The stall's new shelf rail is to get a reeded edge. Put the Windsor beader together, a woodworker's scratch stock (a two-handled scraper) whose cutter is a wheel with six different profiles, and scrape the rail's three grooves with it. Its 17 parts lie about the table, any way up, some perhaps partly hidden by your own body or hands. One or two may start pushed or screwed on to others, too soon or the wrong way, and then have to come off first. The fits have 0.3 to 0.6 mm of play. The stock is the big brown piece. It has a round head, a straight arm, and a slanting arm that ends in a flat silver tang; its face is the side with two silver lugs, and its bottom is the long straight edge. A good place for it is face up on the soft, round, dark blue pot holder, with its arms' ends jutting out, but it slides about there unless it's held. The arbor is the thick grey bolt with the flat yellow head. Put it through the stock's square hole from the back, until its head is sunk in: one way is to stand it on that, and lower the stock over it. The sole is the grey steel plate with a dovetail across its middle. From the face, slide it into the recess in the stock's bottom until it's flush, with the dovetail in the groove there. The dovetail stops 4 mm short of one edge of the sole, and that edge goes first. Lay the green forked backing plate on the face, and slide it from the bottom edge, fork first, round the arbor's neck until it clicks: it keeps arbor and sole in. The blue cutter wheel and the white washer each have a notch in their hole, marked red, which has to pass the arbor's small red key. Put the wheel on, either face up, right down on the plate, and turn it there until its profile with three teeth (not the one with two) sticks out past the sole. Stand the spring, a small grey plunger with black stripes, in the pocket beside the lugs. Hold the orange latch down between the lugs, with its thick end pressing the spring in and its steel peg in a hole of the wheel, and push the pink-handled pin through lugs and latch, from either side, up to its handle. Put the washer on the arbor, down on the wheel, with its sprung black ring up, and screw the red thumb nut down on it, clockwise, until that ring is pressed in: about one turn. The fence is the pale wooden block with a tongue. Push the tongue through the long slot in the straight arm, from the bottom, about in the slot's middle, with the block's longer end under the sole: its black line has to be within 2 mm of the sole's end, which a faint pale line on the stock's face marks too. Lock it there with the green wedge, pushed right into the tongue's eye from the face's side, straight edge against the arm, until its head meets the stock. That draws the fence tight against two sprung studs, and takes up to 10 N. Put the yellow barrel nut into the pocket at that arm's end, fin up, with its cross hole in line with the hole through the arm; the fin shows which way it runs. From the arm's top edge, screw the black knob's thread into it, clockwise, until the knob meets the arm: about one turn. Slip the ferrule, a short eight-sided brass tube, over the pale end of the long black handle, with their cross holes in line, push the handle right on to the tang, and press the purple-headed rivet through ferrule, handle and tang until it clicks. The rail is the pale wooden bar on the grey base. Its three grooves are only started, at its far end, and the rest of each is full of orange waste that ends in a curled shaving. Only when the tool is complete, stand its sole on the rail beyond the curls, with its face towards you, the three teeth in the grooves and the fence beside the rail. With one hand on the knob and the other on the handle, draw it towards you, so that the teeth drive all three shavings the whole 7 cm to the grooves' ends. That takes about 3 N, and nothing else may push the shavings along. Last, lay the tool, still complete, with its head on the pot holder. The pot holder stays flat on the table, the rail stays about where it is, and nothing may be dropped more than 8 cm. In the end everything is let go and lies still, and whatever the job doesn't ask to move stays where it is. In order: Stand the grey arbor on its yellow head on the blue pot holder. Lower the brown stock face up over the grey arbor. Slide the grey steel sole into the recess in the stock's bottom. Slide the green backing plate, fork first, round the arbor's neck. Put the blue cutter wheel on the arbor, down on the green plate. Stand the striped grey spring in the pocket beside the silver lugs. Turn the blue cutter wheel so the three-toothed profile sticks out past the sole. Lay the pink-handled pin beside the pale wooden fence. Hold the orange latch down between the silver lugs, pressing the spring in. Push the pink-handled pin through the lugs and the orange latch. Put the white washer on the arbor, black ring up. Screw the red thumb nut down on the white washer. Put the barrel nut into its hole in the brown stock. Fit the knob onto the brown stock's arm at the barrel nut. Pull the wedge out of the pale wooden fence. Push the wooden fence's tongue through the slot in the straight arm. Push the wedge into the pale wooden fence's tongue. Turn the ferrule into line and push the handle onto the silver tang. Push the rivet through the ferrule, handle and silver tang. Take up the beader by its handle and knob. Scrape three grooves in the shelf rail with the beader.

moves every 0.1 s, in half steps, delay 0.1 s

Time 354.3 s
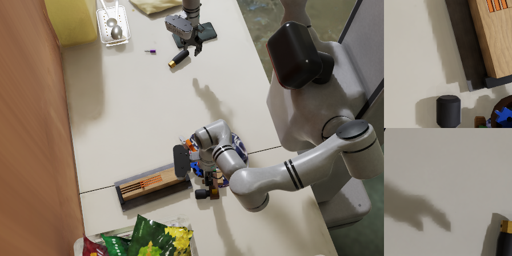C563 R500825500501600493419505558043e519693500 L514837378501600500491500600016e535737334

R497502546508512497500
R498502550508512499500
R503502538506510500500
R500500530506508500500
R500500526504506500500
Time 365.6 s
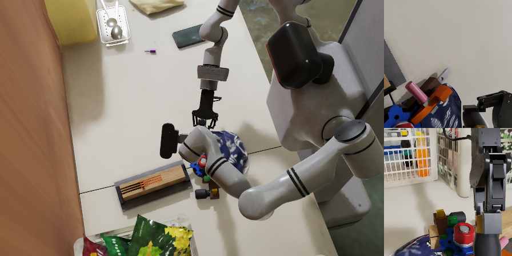C563 R510826415488549414401500514028e540746515 L510814410508584554511446583032e539740328

hold
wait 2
L500502500500500500467
L500502500500500500467
L500500500500500500478
L500500500500500500477
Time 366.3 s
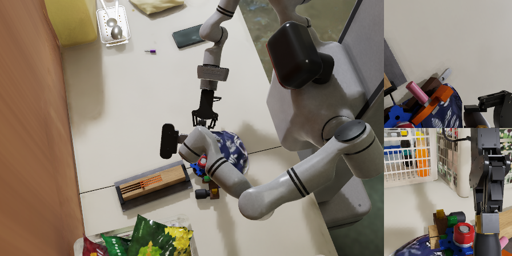C563 R510826415488549414401500514029e540746515 L510814410508584554511446583023e539740327

L500500500500500500477
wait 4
L500492496
L499486492
L497482488
L497480488
L497480488
L497480488
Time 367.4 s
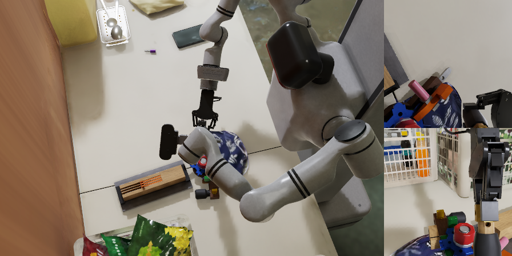C563 R510826414488549414401500514029e540746515 L510810408508584554511446583023e539739326

L497488492496462476490
L498494498493424452490
L500498500492416446490
L500498500492416446490
L500498500492416444490
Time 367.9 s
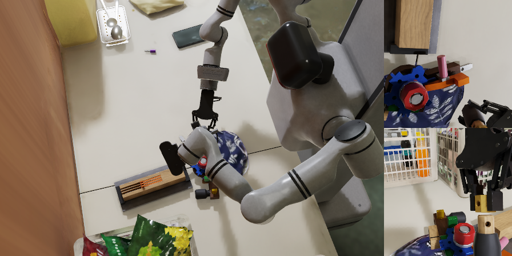C563 R510826414488549414401500514029e540746515 L510809407508584554441461571023e539737325

L498496500492416446490e502508504
L498498500492416446490e502512504
L502500502492416446490
L500500500496454470490
L500498500500492494490
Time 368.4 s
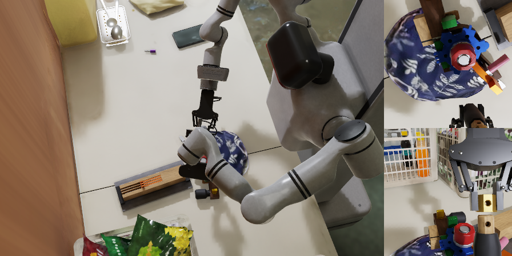C563 R510826414488549414401500514029e540746515 L509809408508584554401501514023e539738325

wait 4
L500502500
L500504502
L500504502
hold
hold
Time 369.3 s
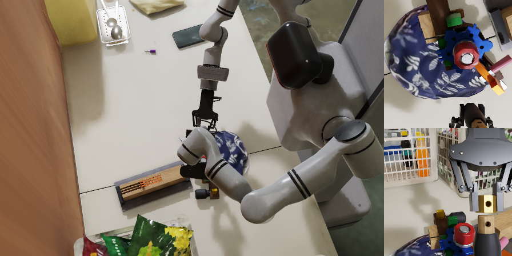C563 R510826414488549414401500514029e540746515 L509809408509584554401501514023e539738325

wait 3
L500504502
L500506502
L500506504
L500504504
hold
hold
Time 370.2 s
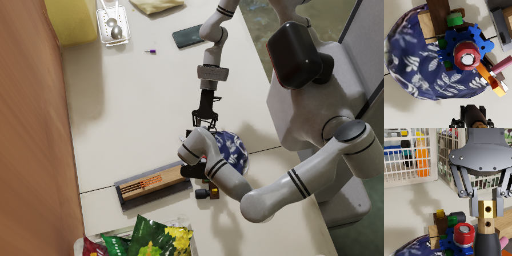C563 R510826415488549414401500514029e540746515 L509810408509584554401501514023e539739326

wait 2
L500506504
L500510506
L501510508
L501510508
L501512508
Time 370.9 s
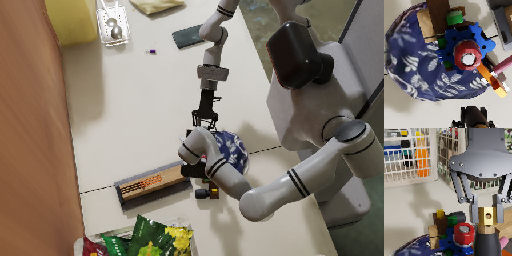C563 R510826415488549414401500514029e540746515 L510812410509584554401501514023e539740327

L501512508
L500506504
hold
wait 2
L500500500500498500514
L500500500500498500507
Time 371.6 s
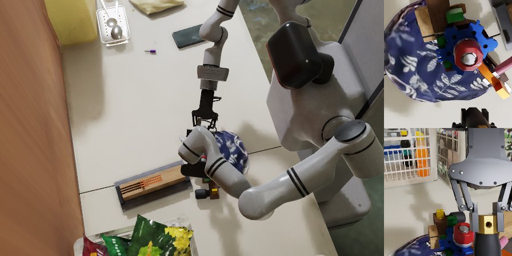C563 R510826415488550414401500514029e540746515 L510814411508584554401501513023e539741328

L500500500500500500505
hold
hold
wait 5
L499480488
L498462476
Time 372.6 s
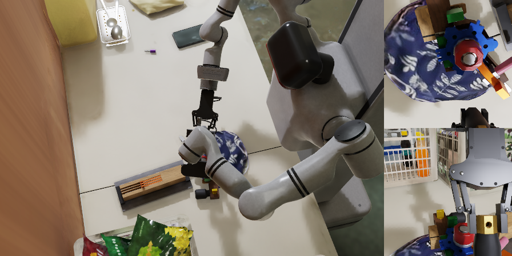C563 R510826415488549414401500514029e540746515 L510813410509584554401502514029e539739327

L495468458492498503500
L498484448484498503500
L502514442474498504470
L506536439466496504470
L505528464476500504482
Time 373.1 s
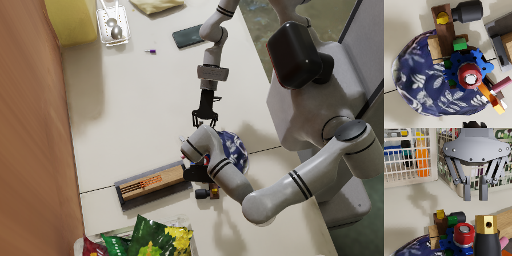C563 R510826415488549414401500514029e540746515 L511812397506592539401502510000e538734324

L503528464476500504500
L506540451470496502500
L507528465478500502500
L506526468478500504500
L507534459474498504500
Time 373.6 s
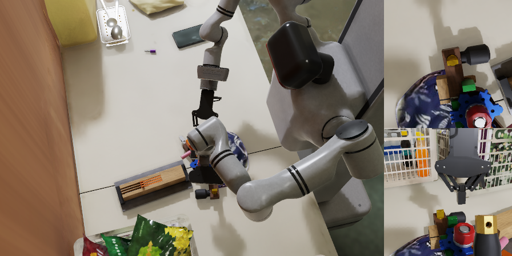C563 R510826415488549414401500514029e540746515 L512820387504598519400502507000e536731327

L507530465478500504500
L504524478484500503500
L505524482486502501500
L503522484488500501500e499518516
L501516488492500501500e501516510
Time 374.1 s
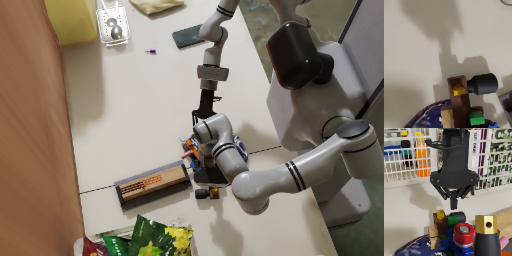C563 R510826415488549414401500514029e540746515 L514826380502600503400501506000e534732331

L502516496
L500516498
L500516500
L500516502
L500516502
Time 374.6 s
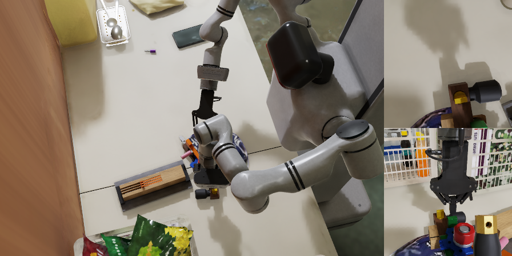C563 R510826415488549414401500514029e540746515 L514830379502600501400502506000e535735332

L500514500
L500510500
L500504500
hold
hold
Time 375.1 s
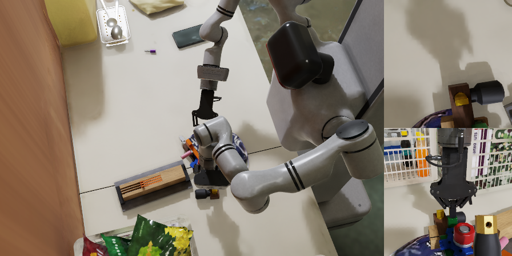C563 R510826415488549414401500514029e540746515 L514832379502600501400502506000e535736332

L500506502
L500512502
L500514500
L500514500
L500514500
L500514502
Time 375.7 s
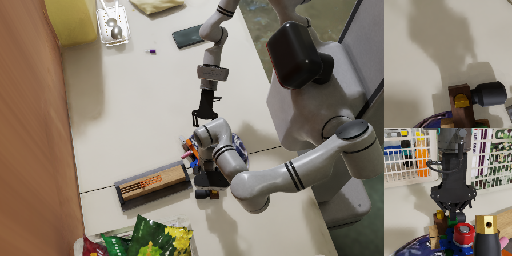C563 R510826415488549414401500514029e540746515 L514834379502600501400502506000e535737333

L500510502
L500508502
L500508502
L500508502
L500506502
L500506502
L500506502
L500506502
L500506502
L500506502
L500506502
L500506502
L500506502
R490504507508498503490 L500488502
R481508513515494507490 L500468502
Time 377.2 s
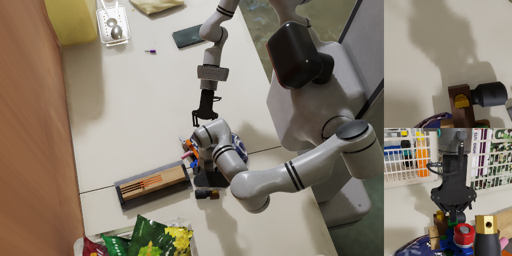C563 R510827415488551415401499513029e538744514 L514834379502600501400502507000e535737332

R468510522525490512490 L496454504502496504500
R462514527533486514490 L490452507503492508500
R456512527535484515490 L485468515509486513500
R454512529533482516490 L480482524515480519500
R454510527533480514490 L478490526520476521500
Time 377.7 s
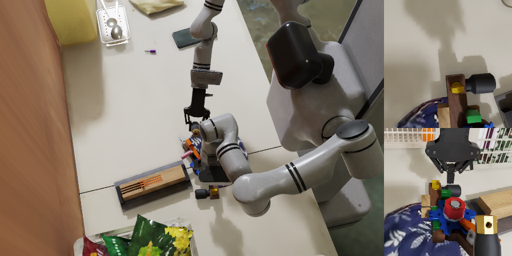C563 R502831421492571430401488500029e524732508 L512825383493599507400493496000e536734328

R452510528533480514490 L478490528519476519500
R450508526533480514490 L478488528521478518500
R452510526533478512490 L478488530521478518500
R449508522531476510490 L480490526523476516500
R455508517531476508490 L480488530523478516500
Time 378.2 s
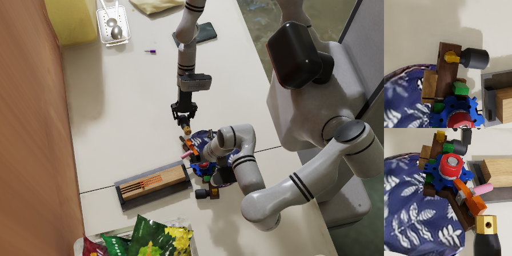C563 R491835430496588453404483478029e510717490 L506822390473594522406480471000e542740321

R461510517531476506490 L480490530525478516500
R461510515531474506490 L480488532527480516500
R461512519530474504490 L482490529527480514500
R463512517530474502490 L482490531527480512500
R467514518530474498490 L482488531529480512500
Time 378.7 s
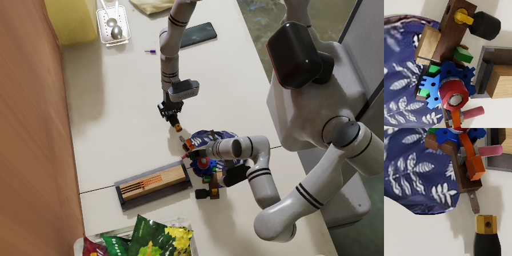C563 R481838437499598480411490455029e504712469 L501819398456582536417477449000e552750317

R471512514528476498490 L484488529527480512500
R485508509516486499490 L491494519517488507500
R501512492510490497490 L493494521518490505500
R507514487508492497490 L487492519521488507500
R509512483506494500490 L489496515517490507500
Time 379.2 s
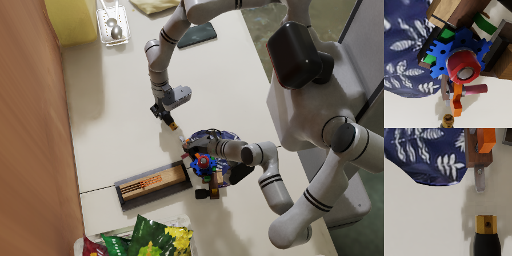C563 R478841438503600495418499443029e505716456 L498817403445570544426483435000e563760318

R507510489 L493498511512494503500
R505506488 L496500506508496501500
R505506488 L496498504506496502500e527522512
R507506487 L496498504506496502500e529524516
R509506489 L498500506506496500500
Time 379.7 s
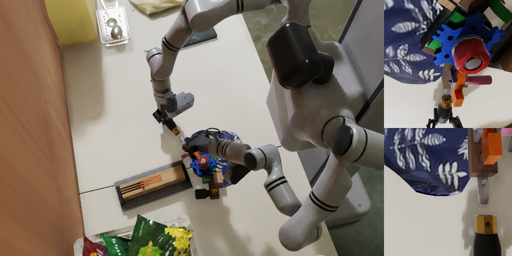C563 R480843435503600496418500442029e505718453 L496816405441566547429486431000e569765319

R505504492 L496498504504498502500
R502502494 L496496502
Le511508507
Le509508507
hold
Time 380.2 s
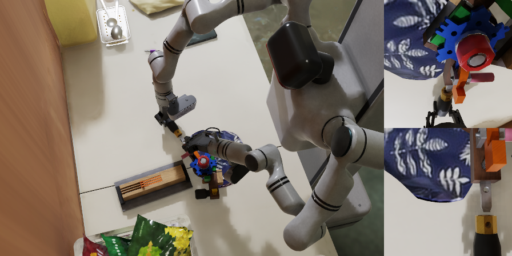C563 R481844434503600496419500442029e506718451 L496816406440564548429486430000e572767320

hold
hold
hold
hold
R502500496
R506500494
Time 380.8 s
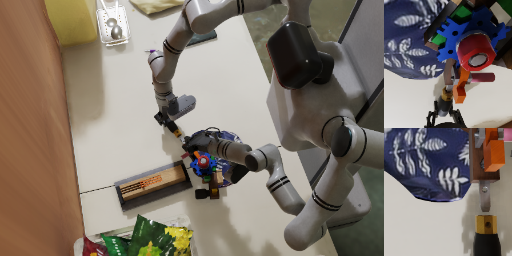C563 R480844434502600496418500442029e506718451 L496816406440564548430487430000e573767321

R506500494
R504500498
hold
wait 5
R504500498
R506500494
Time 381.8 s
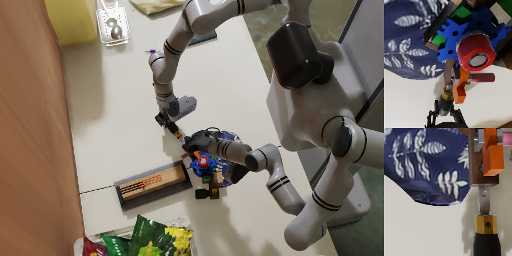C563 R481844433503600496418500442029e506718450 L496816406440564548430487430000e573767321

R507500489
R507500489
R504502494
hold
hold
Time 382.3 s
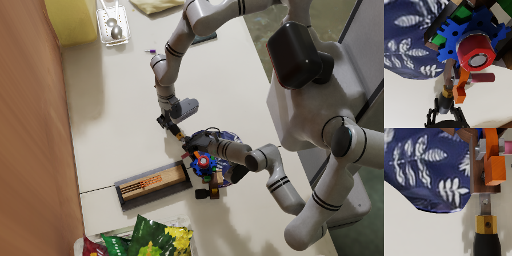C563 R482844431503600496419500442029e506717449 L496816406440564548430487430000e573767321

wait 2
R504500494
R509500487
R509500487
R509500487
R509500487
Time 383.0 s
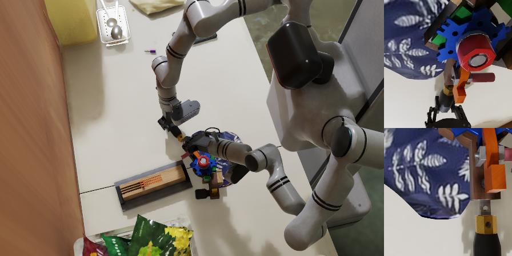C563 R484844429502600496418500442029e507717447 L496816406440564548430487430000e573767321

R509500487
R509500489
R509500487
R511500487
R507500491
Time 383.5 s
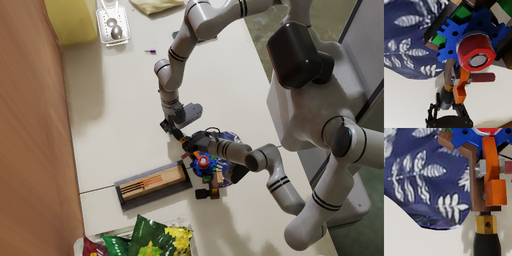C563 R486844426502600496418500442029e507717445 L496816406440564548430487430000e573767321

R504500496
hold
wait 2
R502500500498500500514
R500500500498500500507
R500500500500500498505
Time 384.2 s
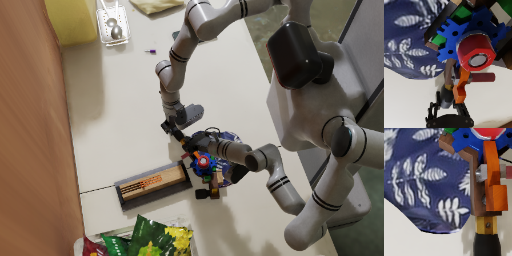C563 R487844426503600496419500442036e507716445 L496816406440564548430487430000e573767321

hold
hold
hold
hold
hold
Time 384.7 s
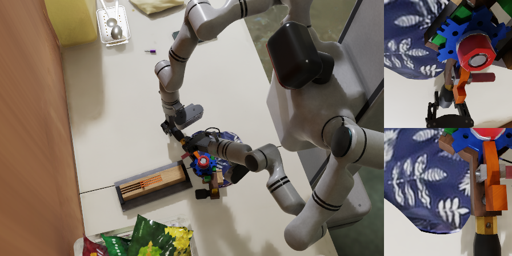C563 R486844426503600496419500442035e507715446 L496816406440564548430487430000e570765320

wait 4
R500478500 L496498498498506496500
R500456502 L492496497493512492500
R487444517498496504500 L481492493489522491500
R482444531498492506500 L479490493489528489500
R478462554501486510494 L475484492491524491500
R473480566501480512494 L479484493493522492500
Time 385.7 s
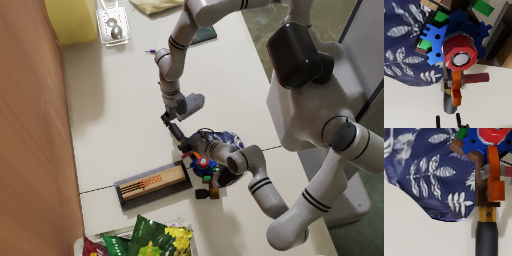C563 R485833432500600496423498436033e507706450 L493815405456573553417490445000e556752316

R475490574503480512500 L486488495495520492500
R483494545501490508500 L488492497498510496500
R485492545501490508500 L490492499500512496500
R482492559501482510500 L492494497498520494500
R479492576503480512500 L481488493497518492500
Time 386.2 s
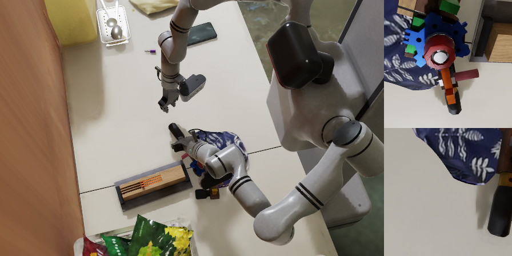C563 R481832446493600496435493424030e506701459 L491813404469577557409492460000e547740315

R485494547503492508500 L490492501500510494500
R485492547502490506500 L492492501502510494500
R482492557503482510500 L492494499500518494500
R479492576505482512500 L488492499499516492500
R487494547502490506500 L496494504500510494500
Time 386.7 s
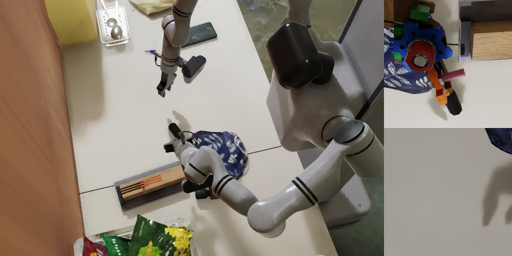C563 R477830461486599498449490415030e506699470 L488812402481579559404497473000e542737319

R488492549502490506500 L498496504502508496500
R482492559503484510500 L498496502502510496500
R481492576505482512500 L496496500500508496500
R489494547502490506500 L498496504500506498500
R489494545502490506500 L498496504
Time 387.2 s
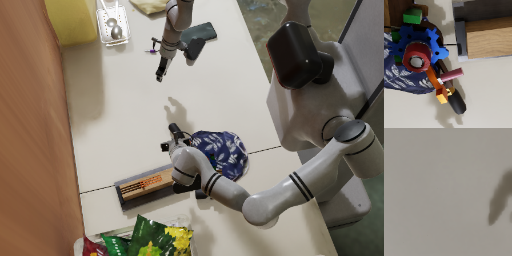C563 R474829474480598498460490409030e508699481 L487811403488579560402500480000e540737323

R480492560505484510500
R480490580507482512500
R485492547505490508500
R488494551504492506500
R482492559505484510500e528508560
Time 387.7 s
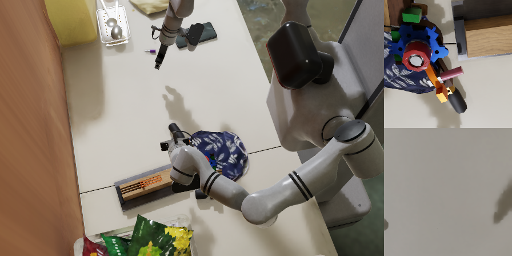C563 R470828486473596498476491403030e512699492 L487811403488579560402500480000e539737323

R484490585509484509500
R494494557506490506500
R492494549504492506500
R487494547507486508500
R490496561506492506500
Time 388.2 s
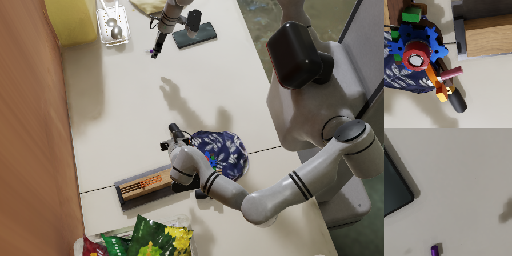C563 R467826500467594499489495401030e519702504 L487811403488579560402500480000e539737323

R493496545504492504500
R495496538504496504500
R500498532504496504500
R496496522502496504500
R496496522502498502500
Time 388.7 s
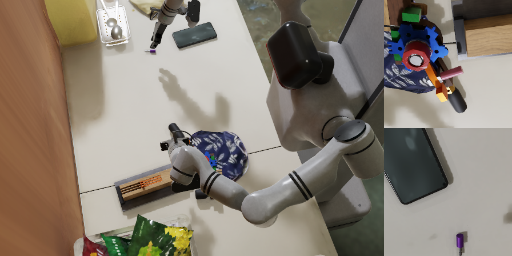C563 R465826508463593500496498400030e524704510 L487811403488579560402500480000e539737323

R497498520502498502500
R497498518502498502500
R497498518502498502500
R497496516502498502500
R501498510
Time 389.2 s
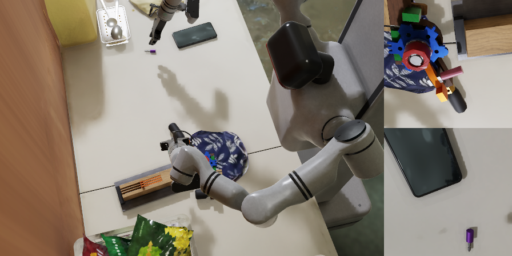C563 R464825512462593500499500400030e526706513 L487811403488579560402500480000e539737323

R498498506
hold
hold
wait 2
R504522500
R506546500
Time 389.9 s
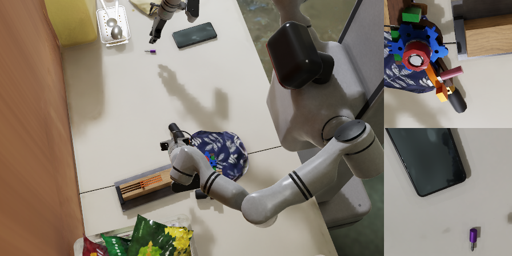C563 R463826513461592501499500400030e526708513 L487811403488579560402500480000e539737323

R512562497
R510556497
R508546495
R504526496
R500522496
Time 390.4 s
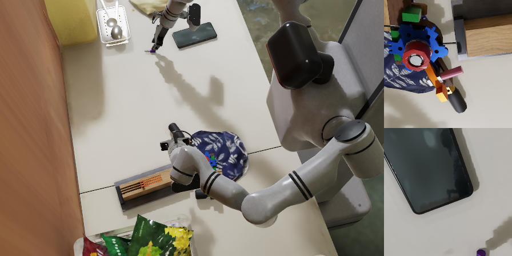C563 R466838513462593501499500400030e524716513 L487811403488579560402500480000e539737323

R496522498
R502522496
R500518496
R496516496
R496518496
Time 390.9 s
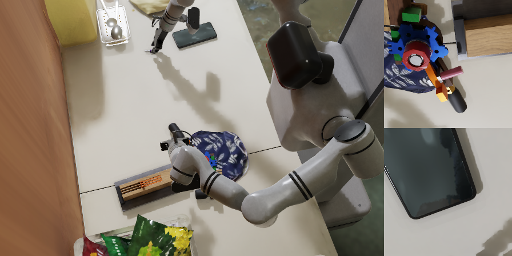C563 R464842513462592501499500400030e524721512 L487811403488579560402500480000e539737323

R498516496
R500514496
R500512496
R500508498
R502504498
